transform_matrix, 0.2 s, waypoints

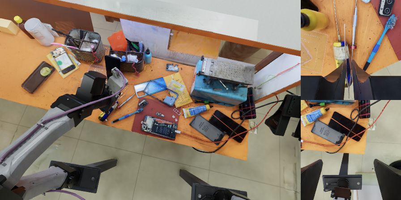R 275 -356 326, 51 0 -86, -1 -100 0, 87. L 321 189 102, 45 -29 -84, -56 -83 -2, 9. Camera 154 1 774, 28 4 -96, 15 -99 0
right matrix: 0.859 -0.012 0.512 0.275 -0.012 -1.000 -0.003 -0.356 0.512 -0.004 -0.859 0.326; gripper: 0.087
left matrix: 0.692 -0.564 0.451 0.321 -0.485 -0.826 -0.288 0.189 0.535 -0.019 -0.845 0.102; gripper: 0.009

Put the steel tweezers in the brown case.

right matrix: 0.858 -0.012 0.513 0.275 -0.012 -1.000 -0.003 -0.356 0.513 -0.004 -0.859 0.327
left matrix: 0.701 -0.548 0.457 0.313 -0.463 -0.837 -0.292 0.231 0.542 -0.007 -0.840 0.092; gripper: 0.000
